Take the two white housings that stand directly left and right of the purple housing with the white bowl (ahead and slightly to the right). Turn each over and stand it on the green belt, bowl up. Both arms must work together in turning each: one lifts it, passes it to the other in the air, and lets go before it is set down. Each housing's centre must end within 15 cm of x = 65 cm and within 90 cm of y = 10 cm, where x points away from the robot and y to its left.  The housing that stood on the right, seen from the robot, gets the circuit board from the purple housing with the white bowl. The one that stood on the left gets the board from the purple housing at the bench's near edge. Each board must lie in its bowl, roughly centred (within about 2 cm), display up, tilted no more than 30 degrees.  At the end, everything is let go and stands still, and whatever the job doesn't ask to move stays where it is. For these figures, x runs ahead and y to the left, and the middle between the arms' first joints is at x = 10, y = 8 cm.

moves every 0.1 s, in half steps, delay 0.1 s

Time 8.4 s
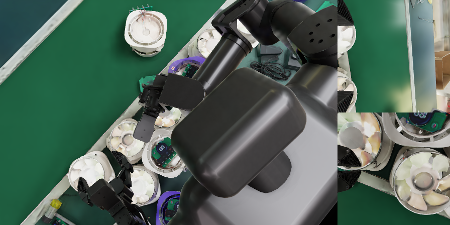C581 R487774296483598506407482533006e560693334 L451749250449559562576498565106e537678153

hold
hold
hold
R496488498 L501498501501502499500
R493476498 L503498503504506499500
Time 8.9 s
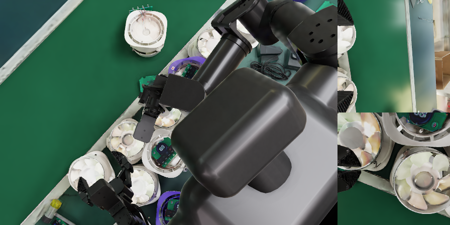C581 R487774296483598506407482533006e559693334 L451749250449559563576497565106e536678152

R480468508 L508494506507514499494e454486461
R472464514 L514494506507518496494e441482451
R456464526 L517490506510526496488
R445466534e484490506 L519486512516530494490
R442466543e484488506 L518488508516530494487
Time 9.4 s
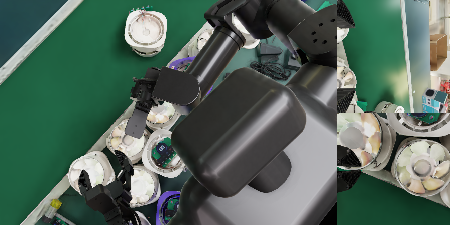C581 R480766299483598505407482532006e555689337 L455746253463554575586489550097e527675145

R444466540 L517488509514532495491
R461438528 L517488509514532495488
R475410520 L514484512516530494491
R487396509495500507495 L516486512516530494487
R495396510491500508495 L515486513517532495491
